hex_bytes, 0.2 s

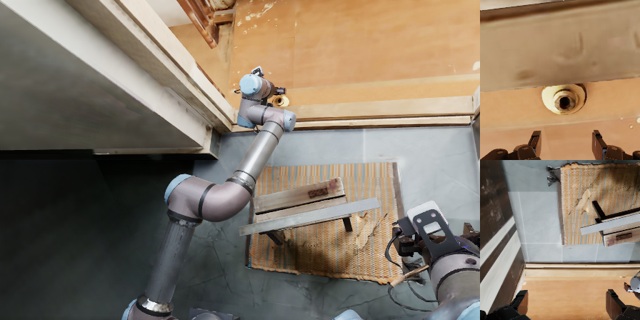R 134 693 65, 5 87 49, -99 -1 11, 88. L -290 1266 726, 9 92 38, -97 0 23, 60. Camera 1380, -32 90 30, 94 34 0

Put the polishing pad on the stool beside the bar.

80080080080080080000085C7FF8D78018087FF504
